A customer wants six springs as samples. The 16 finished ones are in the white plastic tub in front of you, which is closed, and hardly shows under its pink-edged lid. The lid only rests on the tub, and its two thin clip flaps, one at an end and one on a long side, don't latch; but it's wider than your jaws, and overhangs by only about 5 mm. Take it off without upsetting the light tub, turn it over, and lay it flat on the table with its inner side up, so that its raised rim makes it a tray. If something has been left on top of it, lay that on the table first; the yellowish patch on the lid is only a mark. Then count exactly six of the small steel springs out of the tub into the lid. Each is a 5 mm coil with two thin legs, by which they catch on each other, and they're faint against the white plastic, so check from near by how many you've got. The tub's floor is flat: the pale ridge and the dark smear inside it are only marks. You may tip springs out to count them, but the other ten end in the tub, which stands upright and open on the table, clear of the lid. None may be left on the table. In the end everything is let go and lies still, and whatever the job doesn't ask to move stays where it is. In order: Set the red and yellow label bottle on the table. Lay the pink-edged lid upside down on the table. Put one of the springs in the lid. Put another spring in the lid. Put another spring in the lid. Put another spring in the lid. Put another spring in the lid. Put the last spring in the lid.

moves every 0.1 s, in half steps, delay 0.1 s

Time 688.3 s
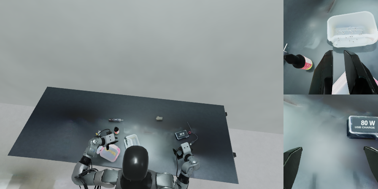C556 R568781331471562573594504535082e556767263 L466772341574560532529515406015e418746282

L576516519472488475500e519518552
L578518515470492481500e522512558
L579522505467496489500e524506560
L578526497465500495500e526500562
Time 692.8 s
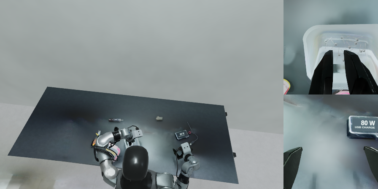C556 R568781331471562573594504535082e556767263 L489794344522597506528500404015e447732322

L498502504
hold
hold
hold
hold
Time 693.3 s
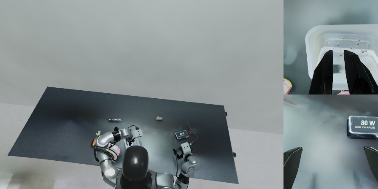C556 R568781331471562573594504535082e556767263 L489794345522597507528500404015e447733322

L500522498
L500544496
L500550498
L500542504
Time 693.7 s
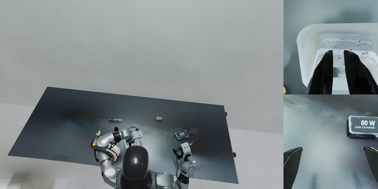C556 R568781331471562573594504535082e556767263 L489800344522597505528499404015e447735321

L499530506
L499524506
L498516504
L500512502
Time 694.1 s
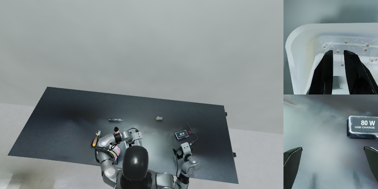C556 R568781331471562573594504535082e556767263 L489805344522597507528500404015e448738321

L500506500
hold
L500504498500500500492
L500504498500500500492
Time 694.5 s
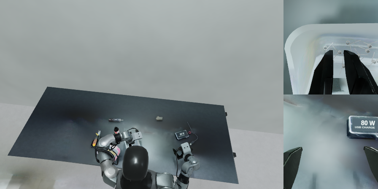C556 R568781331471562573594504535082e556767263 L489805345522597508529501404010e448739321

L501504494
L499504494
L499504494
L499502494
L500478496
L500452496
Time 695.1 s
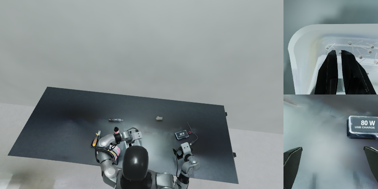C556 R568781331471562573594504535082e556767263 L489805345522597508529501404007e447737321

L502418498
L506398501
L506430497
L504466498
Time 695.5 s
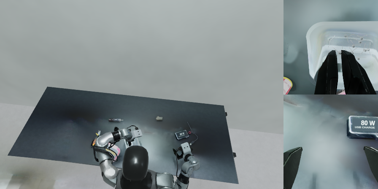C556 R568781331471562573594504535082e556767263 L488792345521597508529501404007e446732322

L504488500
L504488504
L504488504
L505488506
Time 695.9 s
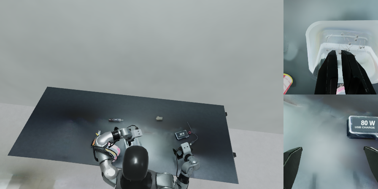C556 R568781331471562573594504535082e556767263 L488792344521597507529500404007e446731322

L502492504
L502496504
hold
hold
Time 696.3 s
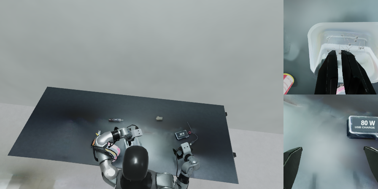C556 R568781331471562573594504535082e556767263 L489791345522597507528501404007e444730321

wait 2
L471500493
L442502483500500498500
L433506476500502496500
L433510472
L429510472502504496500
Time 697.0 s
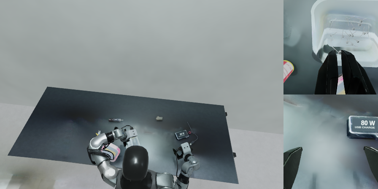C556 R568781331471562573594504535082e556767263 L478790342524597508530500405007e436728316

L431510474
L433510472500506496500
L431510472500506496500
L431512472
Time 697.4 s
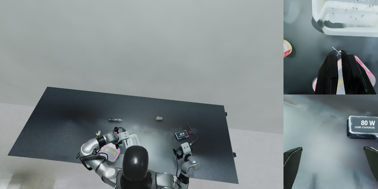C556 R568781331471562573594504535082e556767263 L464791339526596509531501405007e426726306

L433516472500506498500
L429522472500506498500
L440522478
L448534481
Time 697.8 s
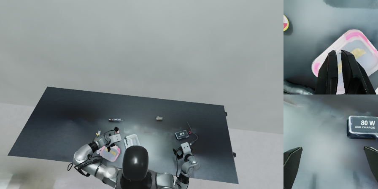C556 R568781331471562573594504535082e556767263 L453793335529595510530501404007e421725298

L448548481500502498500
L446564481
L452570484
L469548491
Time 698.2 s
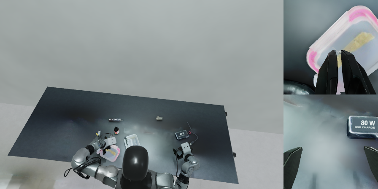C556 R568781331471562573594504535082e556767263 L446802333531595509529500404007e420726295

L479524492
L487508493498500504514
L491508489496500504508
L491508489
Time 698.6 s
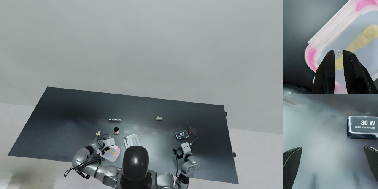C556 R568781331471562573594504535082e556767263 L444804333531595510529501404014e420728296

L491508489
L493506491
L495506494
L496502496
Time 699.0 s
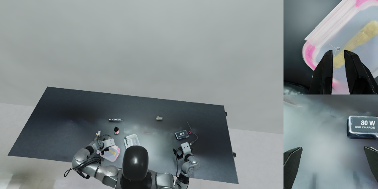C556 R568781331471562573594504535082e556767263 L443804332529595509529501404015e420727295

L512466501
L529428505
L555420509500506500500
L575436505496512498500
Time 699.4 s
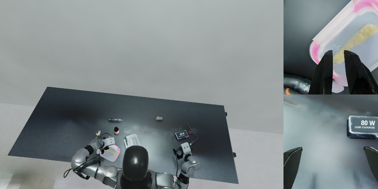C556 R568781331471562573594504535082e556767263 L446795334528596511528503404015e420725296

L585464504496518500500
L587480506496522502500
L577490503498520502500
L573488507500518502500
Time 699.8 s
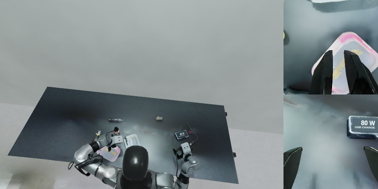C556 R568781331471562573594504535082e556767263 L461791335527596505515500401015e423725302

L575488509500518504500
L573488509500518502500
L573488509500518502500
L572488513500518504500
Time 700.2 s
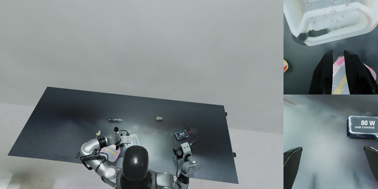C556 R568781331471562573594504535082e556767263 L474790335526597501503500400015e431727311

L576488513500520502500
L559492513500514502500
L549496509500510500500
L543496510502510500500
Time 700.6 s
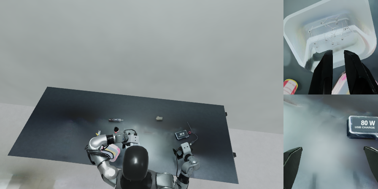C556 R568781331471562573594504535082e556767263 L485790336524597497491499400015e439728318

L535496509502508500500
L523494510
L511500509
L507506507
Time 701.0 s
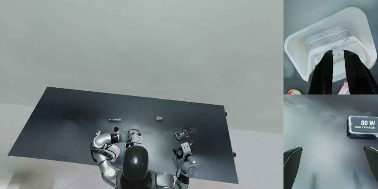C556 R568781331471562573594504535082e556767263 L489791337523597496489499401015e443729320

L507510505
L508512503
L509510505
L509510505
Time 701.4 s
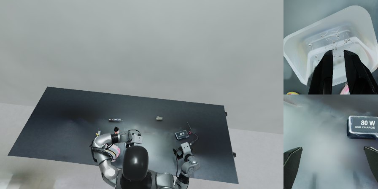C556 R568781331471562573594504535082e556767263 L489794336523597496489498401015e443731320

L509506505
L507500505
L507496505
L506496503
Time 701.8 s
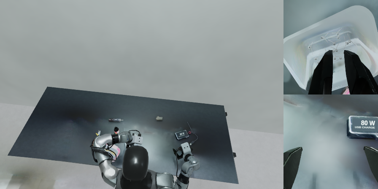C556 R568781331471562573594504535082e556767263 L490795337523597496489499401015e444731321

L506496503
L506496503
L504494504
L504496504
L502496504
L502496504
L502496502
hold
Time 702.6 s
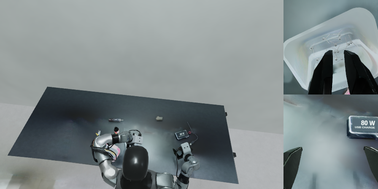C556 R568781331471562573594504535082e556767263 L490794337524597497488500401015e444731321

hold
hold
L498522498
L496542498
L496552498
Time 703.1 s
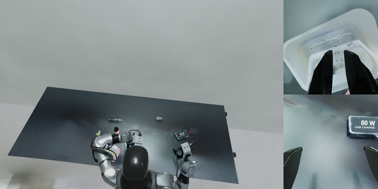C556 R568781331471562573594504535082e556767263 L490797337524597497488500401015e444733321

L496548500
L496538500
L496530500
L496520500
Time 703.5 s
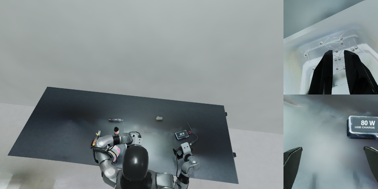C556 R568781331471562573594504535082e556767263 L490803337524597497488500401015e445737320

L498516498
L498512498
L498508496
L498506496500502502491
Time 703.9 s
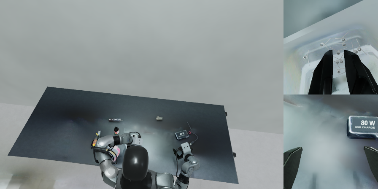C556 R568781331471562573594504535082e556767263 L490805338524597497488500401015e445738320

L497506494498502502491
L496506496
L496504496
L498504496
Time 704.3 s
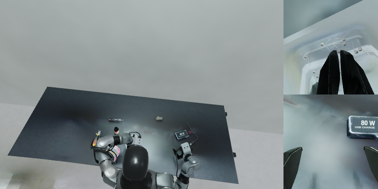C556 R568781331471562573594504535082e556767263 L490805338524597497488500401004e445738320

L498504496
L498478496
L498452496
L500420498
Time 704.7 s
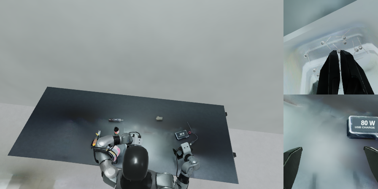C556 R568781331471562573594504535082e556767263 L489803338522598498488501401004e445735321

L508402495
L508432495
L505466493
L506490495
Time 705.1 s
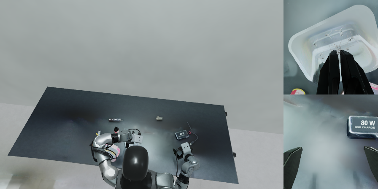C556 R568781331471562573594504535082e556767263 L489792338522598498488500401004e444729321

L506490499
L506492501
L506492501
L504492502
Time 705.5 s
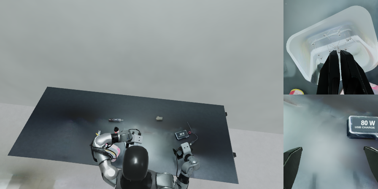C556 R568781331471562573594504535082e556767263 L489791337522597497488500401004e444729321

L502494502
hold
hold
hold
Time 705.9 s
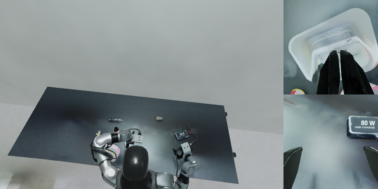C556 R568781331471562573594504535082e556767263 L490790338523597497488500401004e441728319

L473502490502494498500
L444504481502488496500
L431506476499486494500
L439508470499490492500
L435508470499490494500
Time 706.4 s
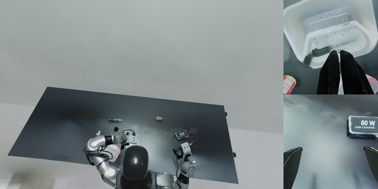C556 R568781331471562573594504535082e556767263 L478790335526597500497501400004e433727313

L437510470499490494500
L435516472500492496500
L431522470500490496500
L446520477500494496500
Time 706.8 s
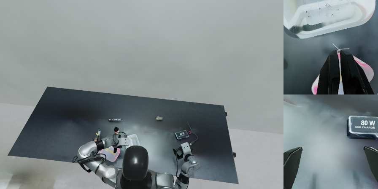C556 R568781331471562573594504535082e556767263 L465792331529596503507501400004e424726304

L458532478500498496500
L458548478498500498500
L450564481
L455570486
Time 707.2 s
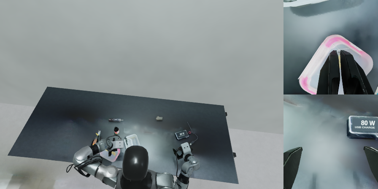C556 R568781331471562573594504535082e556767263 L458798327531595502509500400004e421726298

L471550491
L483526494
L491510495500500502510
L493508491498500502510
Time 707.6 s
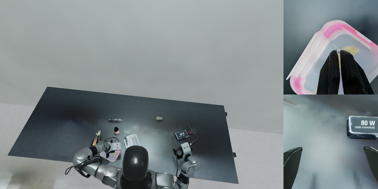C556 R568781331471562573594504535082e556767263 L455803327531595504508501400007e420728297

L493508491498500502507
L493508491
L493506493
L498504496
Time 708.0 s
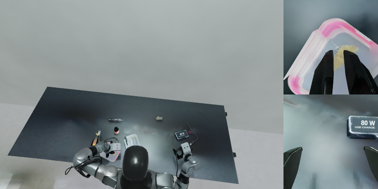C556 R568781331471562573594504535082e556767263 L454804326530595503508501400014e420728297

L512466503
L529428509
L557418513498494500500
L577436509494490501500
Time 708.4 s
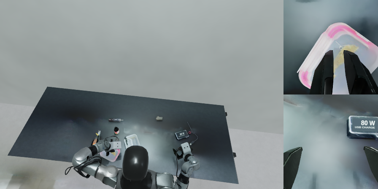C556 R568781331471562573594504535082e556767263 L457797329529595505509503400014e421726298

L585464506492488503500
L581478508494484505500
L569488510496484504500
L570486514496484504500
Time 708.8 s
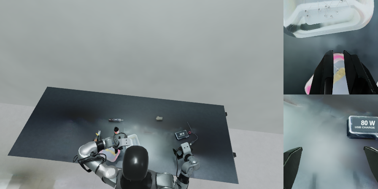C556 R568781331471562573594504535082e556767263 L472791330528596504514500401014e427726307

L570486520498482504500
L570486518498484504500
L560490515498484504500
L549492513500486502500
